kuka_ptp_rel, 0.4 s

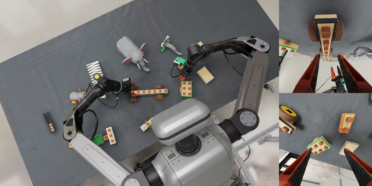R joints 30 126 -53 -4 -86 51, 325 -268 119, -14 4 -99, 35 -93 -9, 83. L joints -24 153 -84 -13 58 -123, 394 28 97, -25 -56 -79, 89 -45 4, 44. Camera 151 139 1281, 18 -10 -98, -49 -87 0

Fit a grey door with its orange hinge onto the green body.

R: PTP_REL {A1 -0.62, A2 -2.49, A3 -1.03, A4 0.26, A5 -0.83, A6 -1.28}
R: GRIP(83.4)
L: PTP_REL {A1 0.00, A2 -0.08, A3 0.03, A4 -0.03, A5 0.01, A6 0.06}
L: GRIP(45.6)
